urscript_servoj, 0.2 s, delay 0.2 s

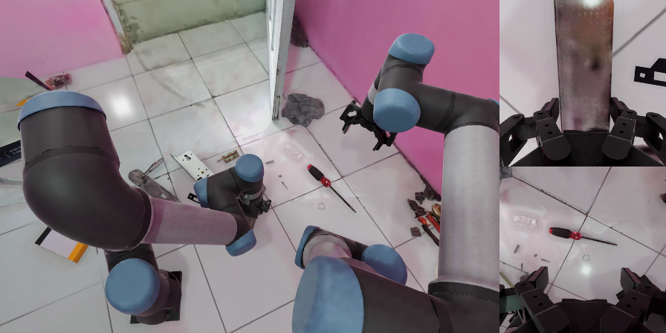R joints -205 -116 116 -90 -89 18, 332 -307 314, -1 2 -100, -68 -74 -1, 85. L joints -248 -81 139 -149 -90 -228, 264 5 23, 0 -1 -100, 35 94 0, 60. Camera -122 30 956, 51 -3 -86, -6 -100 0
servoj([-3.5789, -2.0268, 2.0331, -1.5637, -1.5528, 0.3069]) # right
rq_move(0) # right
servoj([-4.3355, -1.4128, 2.4277, -2.5946, -1.5681, -3.9827]) # left
rq_move(75) # left

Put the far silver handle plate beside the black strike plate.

servoj([-4.3339, -1.4040, 2.4287, -2.5987, -1.5685, -3.9821]) # left
rq_move(196) # left
